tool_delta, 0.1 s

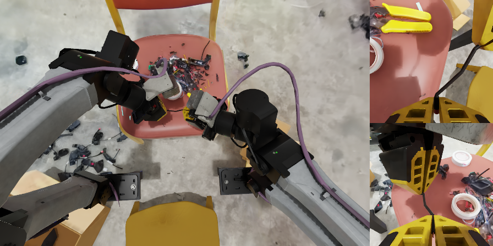R 18 466 123, -81 44 38, 40 -5 92, 1. L -50 492 131, 59 80 -10, 34 -36 -87, 4. Camera 607, 2 98 19, 100 -2 0

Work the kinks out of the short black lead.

R503501497505499501499 L485497499499499505496
